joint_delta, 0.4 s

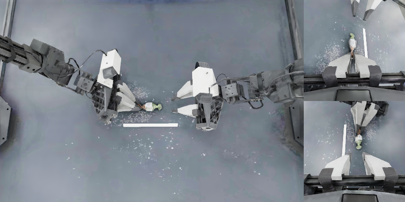R joints -13 10 55 -19 -29 9, 47 -75 52, -1 80 -60, 100 1 0, 26. L joints 22 25 45 51 -42 -46, 54 47 14, -24 -81 -54, -91 0 41, 4. Camera -169 -9 788, 29 1 -96, 0 -100 -1

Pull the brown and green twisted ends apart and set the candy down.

R500500500500500500501 L499500499501502498512
